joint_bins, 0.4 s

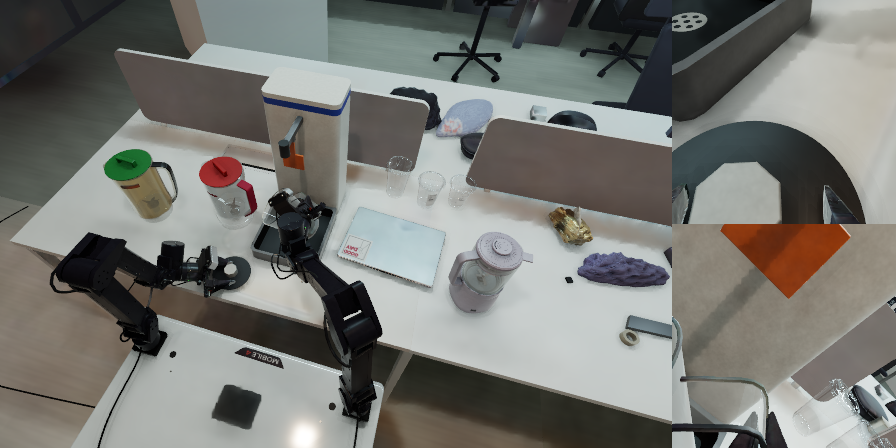R joints 43 98 64 29 36 -40, 438 -31 250, 98 14 -11, 18 -73 66, 7. L joints 2 87 13 32 54 39, 260 177 30, 46 -78 -42, -86 -51 0, 69. Camera -210 -290 1056, 58 15 -80, 27 -96 1

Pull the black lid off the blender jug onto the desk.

136 106 85 142 120 186 0 128 128 128 128 128 128 204
